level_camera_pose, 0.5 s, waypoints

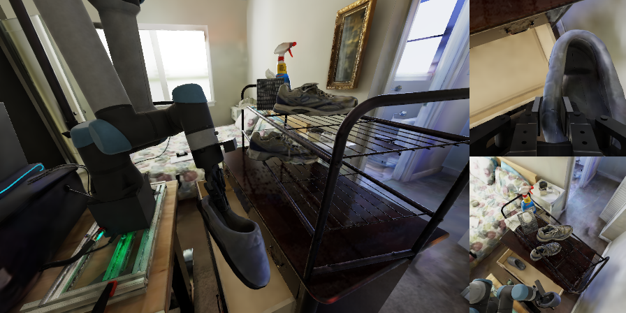R -48 294 342, 23 94 -26, -5 -26 -96, 19. Camera 442, -2 43 90, 100 5 0
R488573335523594474495474404019

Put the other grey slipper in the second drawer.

R472591326498597526524525406000
